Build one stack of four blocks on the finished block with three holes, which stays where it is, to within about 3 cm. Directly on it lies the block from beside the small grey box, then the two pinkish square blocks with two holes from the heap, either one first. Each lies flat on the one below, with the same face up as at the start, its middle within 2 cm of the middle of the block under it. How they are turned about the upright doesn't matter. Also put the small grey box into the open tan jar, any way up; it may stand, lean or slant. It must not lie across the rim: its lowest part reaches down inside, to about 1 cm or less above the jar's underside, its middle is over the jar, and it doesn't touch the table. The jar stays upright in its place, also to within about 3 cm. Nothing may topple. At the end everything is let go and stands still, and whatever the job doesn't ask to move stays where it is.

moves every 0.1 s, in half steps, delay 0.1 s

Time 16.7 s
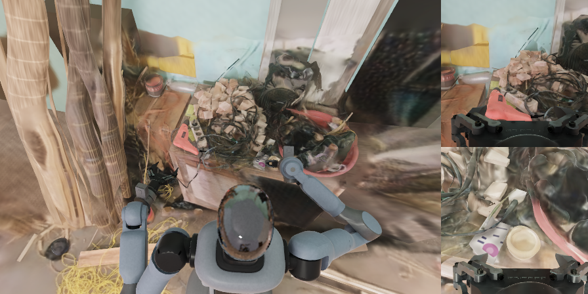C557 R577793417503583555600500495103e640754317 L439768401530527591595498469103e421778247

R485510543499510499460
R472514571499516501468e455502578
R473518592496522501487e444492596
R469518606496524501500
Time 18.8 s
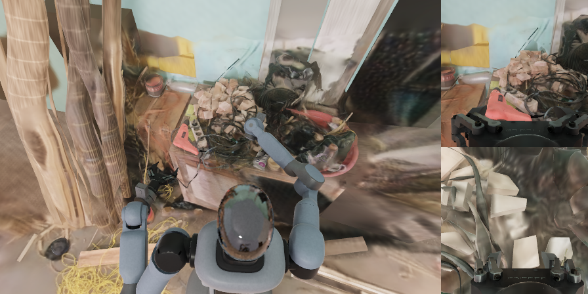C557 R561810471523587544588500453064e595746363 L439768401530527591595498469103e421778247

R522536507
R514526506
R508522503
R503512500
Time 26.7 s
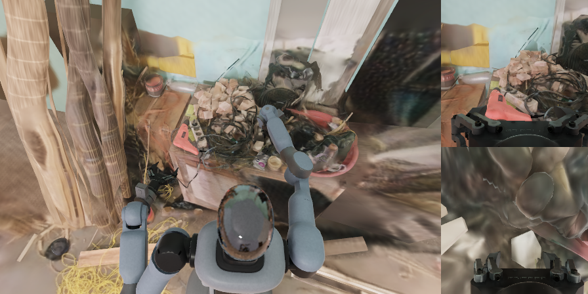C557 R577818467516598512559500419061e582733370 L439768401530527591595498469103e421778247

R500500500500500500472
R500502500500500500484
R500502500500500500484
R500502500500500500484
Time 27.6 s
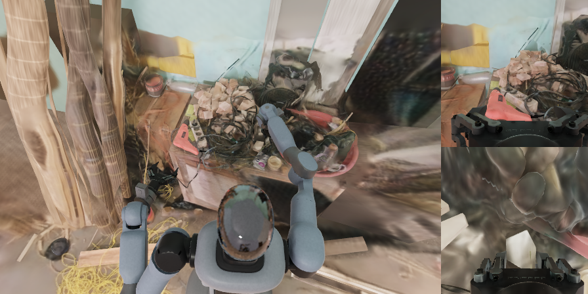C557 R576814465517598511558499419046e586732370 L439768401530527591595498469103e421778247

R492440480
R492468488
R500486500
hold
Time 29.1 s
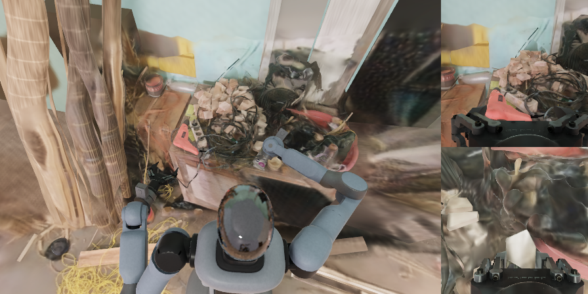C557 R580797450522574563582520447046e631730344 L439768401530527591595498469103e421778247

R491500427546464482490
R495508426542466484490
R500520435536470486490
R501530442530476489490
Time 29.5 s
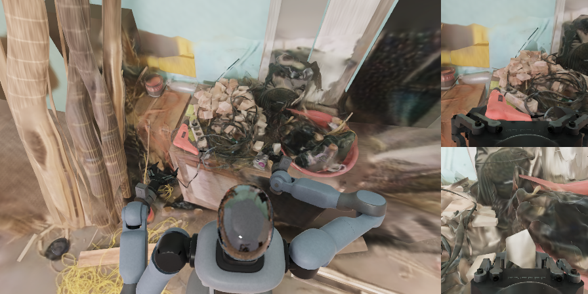C557 R580795439511544589595521478046e643732327 L439768401530527591595498469103e421778247

R502546466515488492490
R502560485e496536490
R500544500e492538494
R503540500
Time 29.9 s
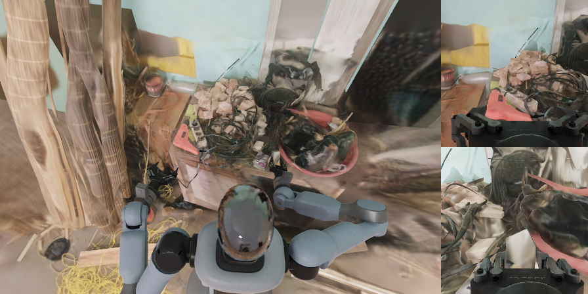C557 R580804432505535594598518488046e645736321 L439768401530527591595498469103e421778247

R501526504
R500518503
R501508501
hold
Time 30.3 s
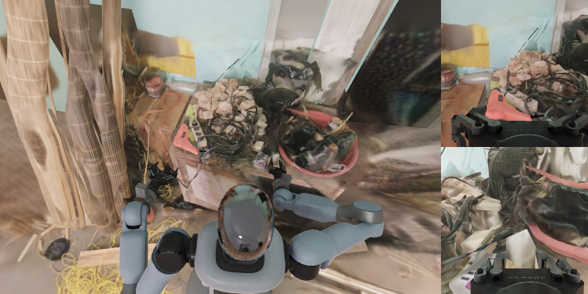C557 R580809433506535594597518487046e644740321 L439768401530527591595498469103e421778247

hold
hold
R500500500501500501516
R500498500501500501516
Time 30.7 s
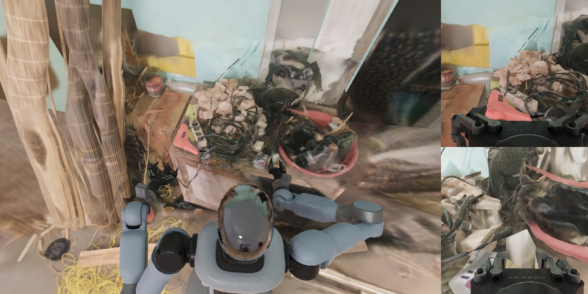C557 R580809433505535594597519487046e644740321 L439768401530527591595498469103e421778247

R501500499500500500513
R500500500500500500505
hold
hold
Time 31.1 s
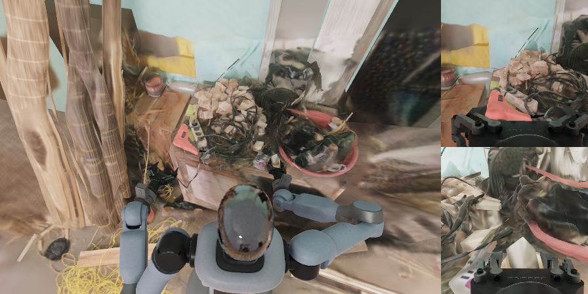C557 R580809433505535594597519488060e644740321 L439768401530527591595498469103e421778248

hold
R501486489500500500540 L514500525499502501470
R500472479500500500540 L529498550496504501470
R508452461492494497533 L548492583496508501478e417494605
R517440450485486492515 L559492603493510501494e401482635
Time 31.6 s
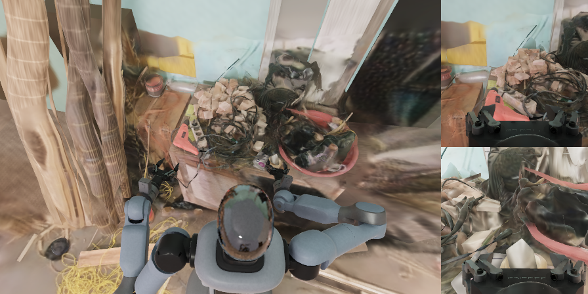C557 R580806429505536593598518488093e646737317 L444768408532530590595498467076e415779257

R538434447475474487505 L565498611490512504500
R549440444464466484500e542410365 L564496615491512502500
R563438451464466481500 L562496619491512502500
R560440453465468483500 L558498620491510502500e457440661
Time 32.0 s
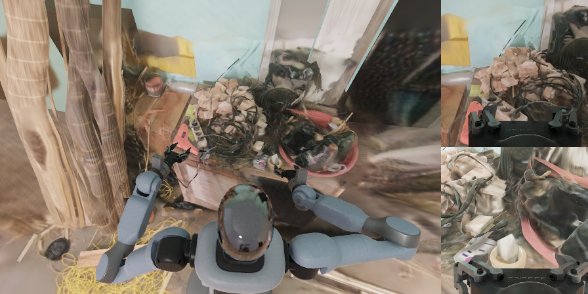C557 R589797417492557582600506506103e654721297 L458767431539535585591496459074e398772288

R553452466474476486500 L558496620493510504500e478440655
R542460481482482489500 L558496620493510504500
R522480491492492494500 L556492622491510502500
R511488503 L559492622491510502500e526436641
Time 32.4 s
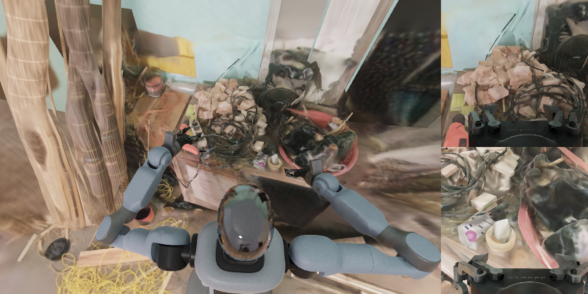C557 R597790409485572567597500522103e655715283 L472766454546541579587495452074e396762319

L555492623491508505500e539432635
L555494623493508504500
L555502623491508502500
L555514620490506501500e584444610
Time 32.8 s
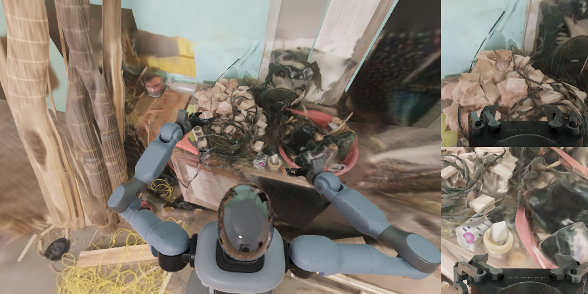C557 R598789410485572567598500522103e655714283 L487765478552546572583494445074e406751346

L552528614493502501500e589448595
L547540609497500503500
L536548581
L521542559
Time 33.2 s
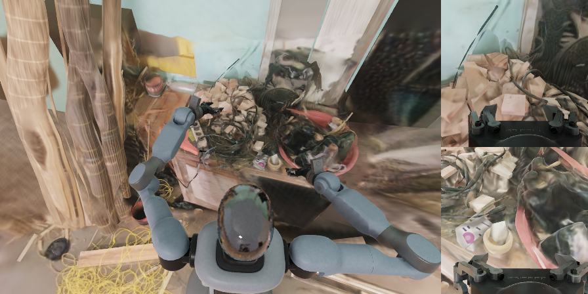C557 R598789410485572568598499522103e655714283 L501771499554549568581492441074e423744364

L500522533
L495508513
L493498504
L499496501
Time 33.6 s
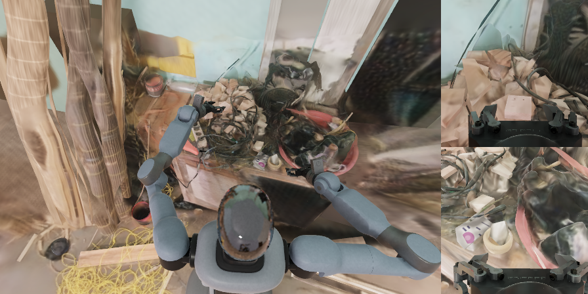C557 R598789410485572568598499522103e655714283 L502775505553550568581492442074e431742368

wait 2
L507510507500502500500
L512526513499504499500
L517542519497504500500
L516550526499504501500
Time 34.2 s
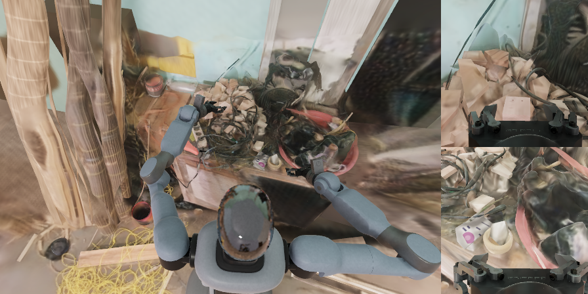C557 R598789410485572568598499522103e655714283 L504778506555550567580492440074e435742370

L514542528
L509540524
L503528519
L501520513
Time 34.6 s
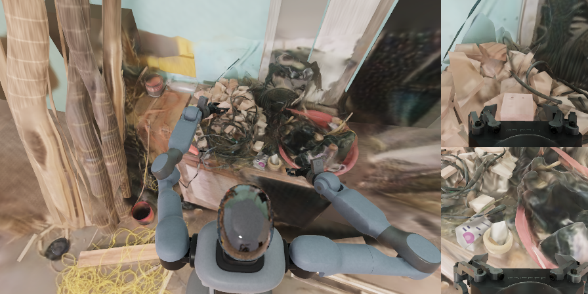C557 R598789410485572568598499522103e655714283 L509785511556550566579492439074e445740373

L498510507
L497504503
hold
hold
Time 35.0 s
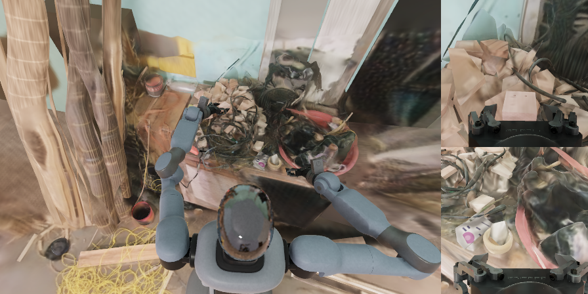C557 R598789410485572568598499522103e655714283 L509787512556550566579492439074e448740374

L500502500500500500460
L500500500500500500460
L501500499500500500469
L503500500500500500481
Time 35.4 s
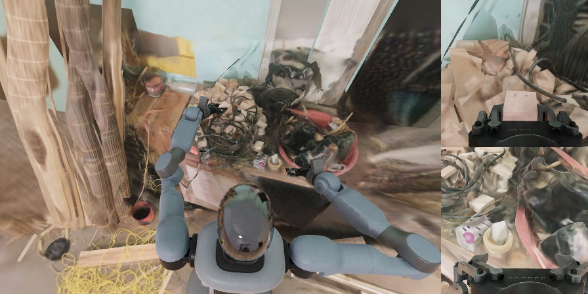C557 R598789410485572568598499522103e655714283 L508787512556550566579492439051e448740374

L500502500499500499481
L500502500499500499481
L496492496
L491484490
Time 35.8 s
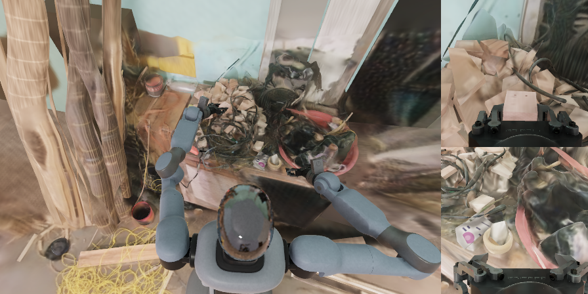C557 R598789410485572568598499522103e655714283 L509787512556550566579491439051e447740374

L488474478
L493470469
L502468466
L506470468
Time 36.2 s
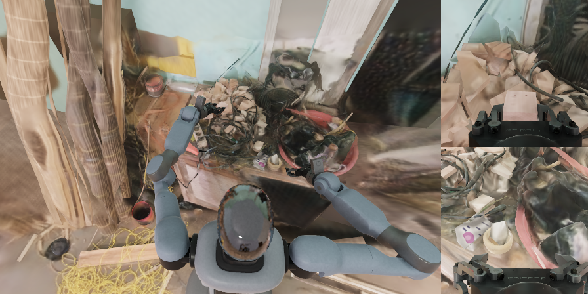C557 R598789410485572568598499522103e655714283 L505782508555551566580492440051e439741371

L507484481
L506496492
L504502496
hold
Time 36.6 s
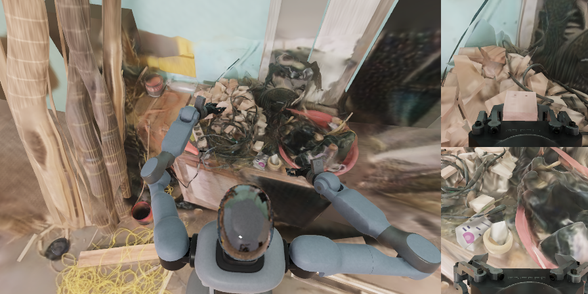C557 R598789410485572568598499522103e655714283 L505779505556550566579492439051e434742369

hold
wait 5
L519504483501496501490
L539508465504492502490
L577510436507492502490
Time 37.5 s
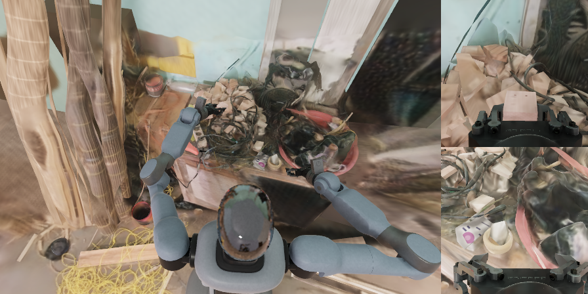C557 R598789410485572568598499522103e655714283 L505779505554550568581492442051e433744369

L596510421508490500490
L612508409508488500490
L615510404508486500490e521558476
L621510401510488499490e531550480
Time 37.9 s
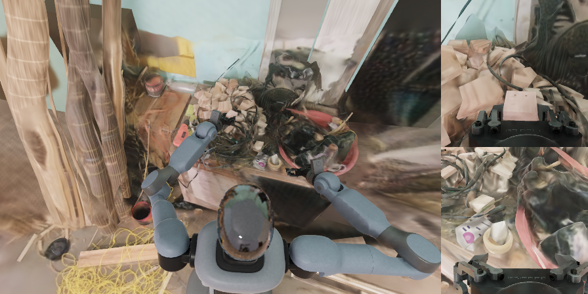C557 R598789410485572568598499522103e655714283 L522783489543547577588497453051e433759361

L614514402510490502490
L612530404507492502490
L608538408506494500490
L596554416
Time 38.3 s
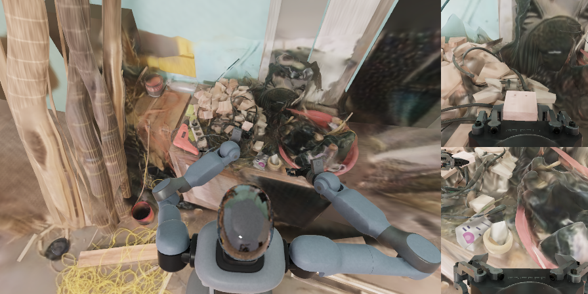C557 R598789410485572568598499522103e655714283 L543788471535543583592501461051e442769357

L586562422e542528486
L558568445e526516490
L539568465
L513558488
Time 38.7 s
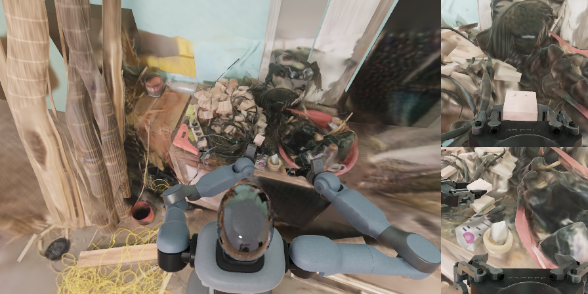C557 R598789410485572568598499522103e655714283 L558800457535542584592500461051e451775354

L504544496
L500520500
L501506499
L504502499
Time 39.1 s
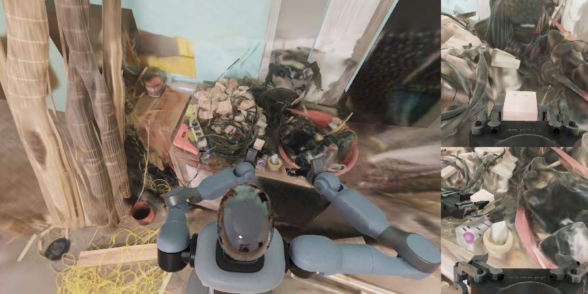C557 R598789410485572568598499522103e655714283 L559807457535542584592500462051e452777353

L504502499
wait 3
L501500499500500500522
L501500499500500500522
L500498500500500500518
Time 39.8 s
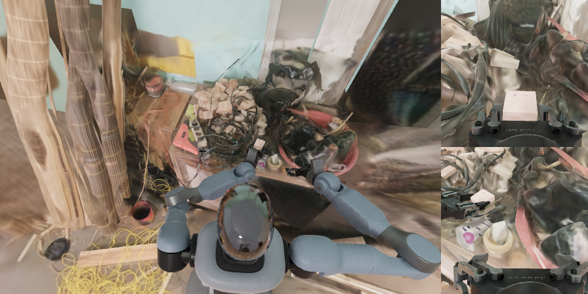C557 R598789410485572568598499522103e655714283 L559807457535542584592501461060e452777353

L499498501500500500505
hold
hold
L495476491
L491452484
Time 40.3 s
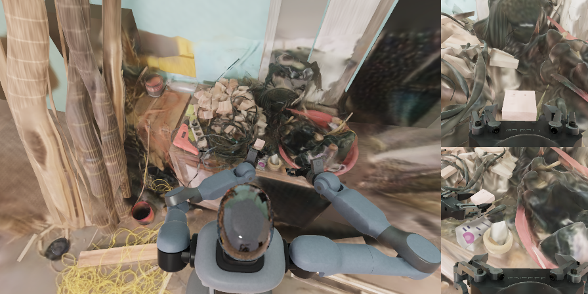C557 R598789410485572568598499522103e655714283 L559807456535543584592501461071e452777353

L467428503499492499500
L444418521496484498500
L421418544493478498500
L414430554490478498500e481456536
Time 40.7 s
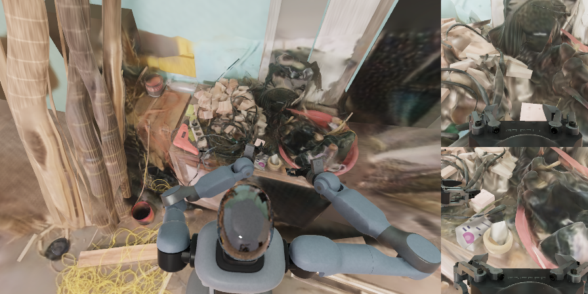C557 R598789410485572568598499522103e655714283 L552798456529545584594500467071e449776353

L406442563490476501500e478446541
L400444569491474502500
L400462566490474501500
L396474567490474501500
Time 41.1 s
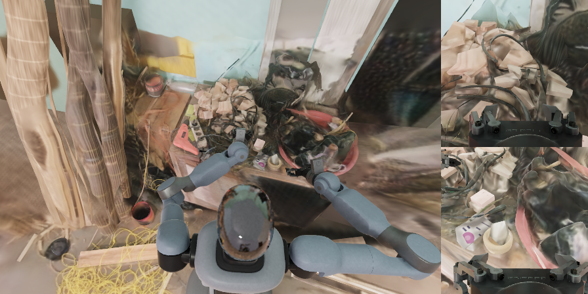C557 R598789410485572568598499522103e655714283 L531785469513554583599498486071e446767360

L392488568490476501500e480450529
L390494570490476501500e476444530
L383498571490474504500
L392506568489476502500
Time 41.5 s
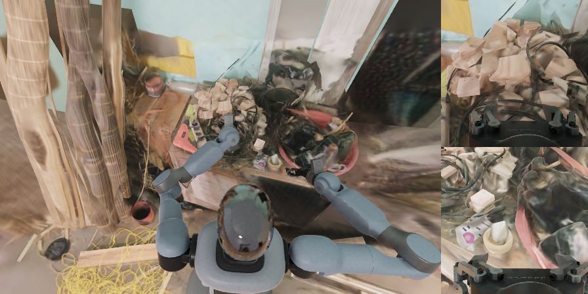C557 R598789410485572568598499522103e655714283 L510784482499560580600498503071e444759365

L396508564490476501500
L399508562490476501500e502448526
L423506549493482501500e497448524
L433498539497486503500
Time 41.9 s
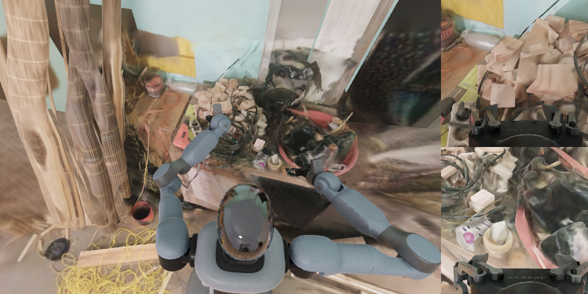C557 R598789410485572568598499522103e655714283 L491786494487566574598499518071e445751369

L464502519499492501500
L490500507
L504496502
L501496501
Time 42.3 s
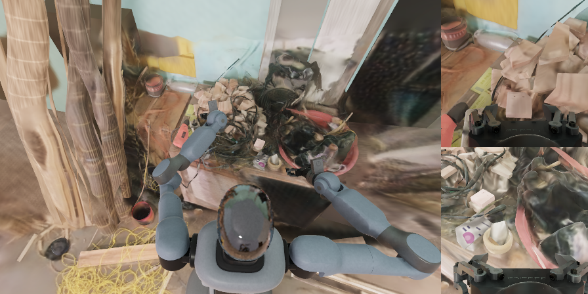C557 R598789410485572568598499522103e655714283 L485787498483567572597500523071e445748371

L499496501
L500494503
L499496501
hold
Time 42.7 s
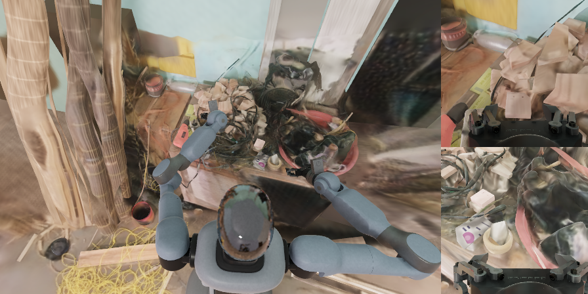C557 R598789410485572568598499522103e655714283 L485786498483567572597500523071e445748371

hold
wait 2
L497516508500502500500
L496530517500504500500
L488548522497504500500
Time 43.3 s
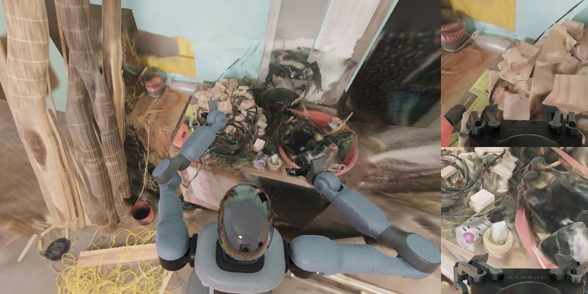C557 R598789410485572568598499522103e655714283 L485787499484566573598500522071e445747371

L489556526e510484508
L484552528e514482509
L484538528
L489526521
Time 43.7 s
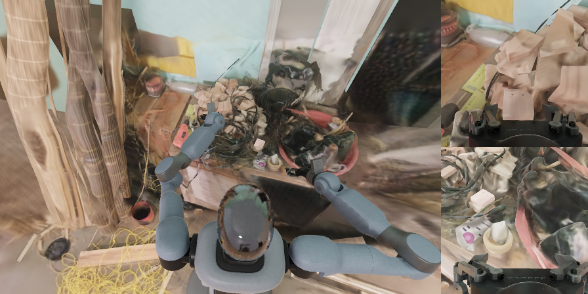C557 R598789410485572568598499522103e655714283 L484797505486567573598499520071e447746372

L491522514
L494508508
L497500503
hold
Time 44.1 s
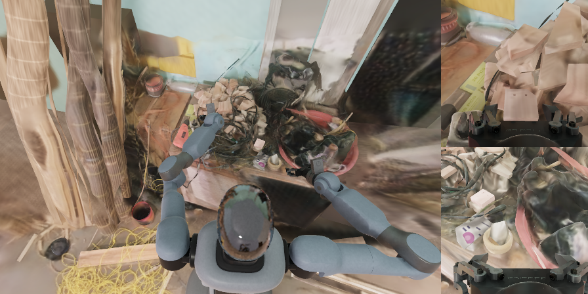C557 R598789410485572568598499522103e655714283 L482801507485567572598500520071e450745373

hold
hold
L500498500501502501460
L500500500500502500460
L500502500500500500471
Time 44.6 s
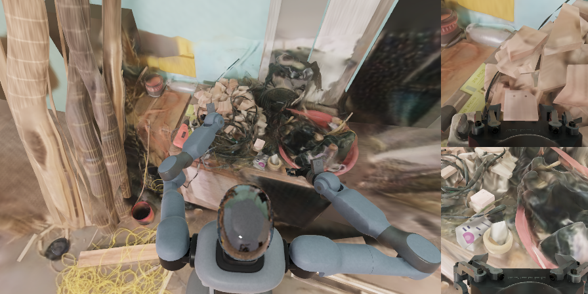C557 R598789410485572568598499522103e655714283 L483801507485567573598500520055e450745373

L500502500500500500483
L500502500500500500483
L500502500500500500483
L499484499
L500468497
L514444479
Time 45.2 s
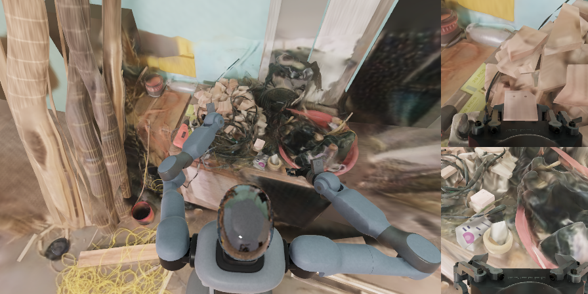C557 R598789410485572568598499522103e655714283 L482800507485567572598500520049e449745373

L527430462
L539440457
L539456457e470486497
L523480474e480486499
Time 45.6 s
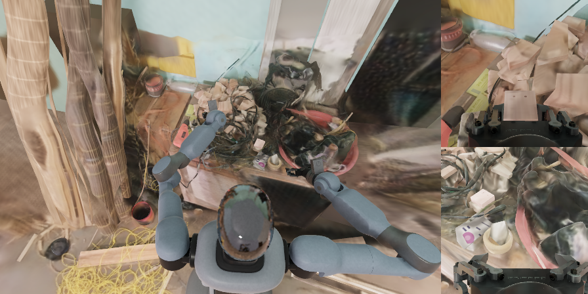C557 R598789410485572568598499522103e655714283 L486789499485567572598500521049e444744372

L507484496
L501494501
hold
hold
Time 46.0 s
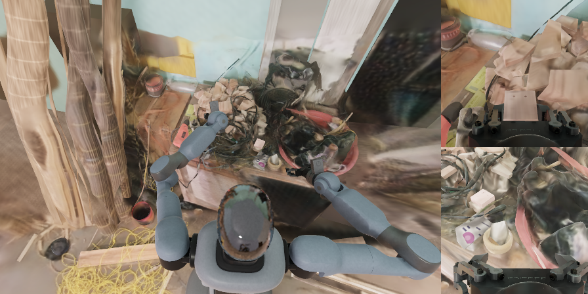C557 R598789410485572568598499522103e655714283 L488787497485567573598500520049e442743372

L523494487500506500490
L545492475501510501490
L577492460501516501490
L593494448500520500490
L611492440501524499490e500498500
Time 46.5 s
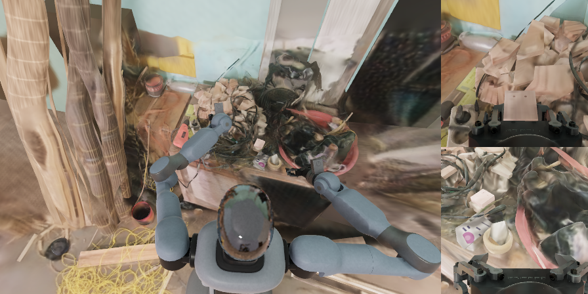C557 R598789410485572568598499522103e655714283 L497784492490566574599501513049e442744372

L616488438501524499490e503494503
L615484436503524500490
L616480438503524500490
L618498436503522500490
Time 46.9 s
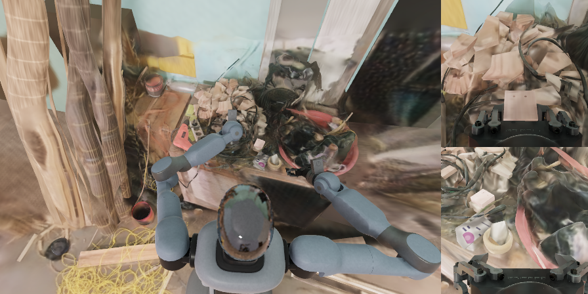C557 R598789410485572568598499522103e655714283 L520782480503565576600500496049e444744372

L616514435501518501490
L611538435499512501490e552508507
L608548437500506500490e561512504
L596554445
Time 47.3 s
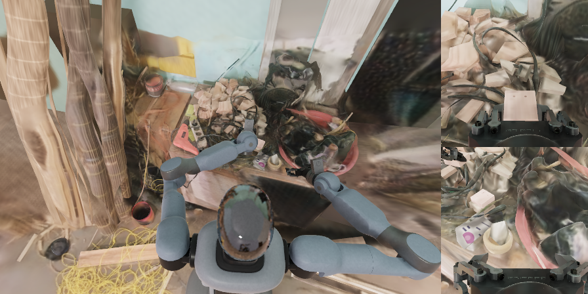C557 R598789410485572568598499522103e655714283 L543785467510565576599501486049e453746373

L589560449
L557572465
L531574480
L506560495
